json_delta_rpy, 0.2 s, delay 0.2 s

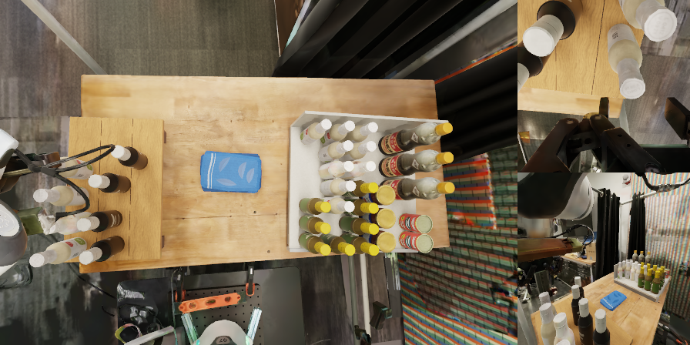R 532 360 301, 25 3 -97, -14 99 -1, 53. Camera 452 7 912, 8 -14 -99, -2 -99 14

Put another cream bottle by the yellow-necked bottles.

{"arm": {"position": {"x": 0.1, "y": 0.2, "z": -16.8}, "grip": 0.65}}
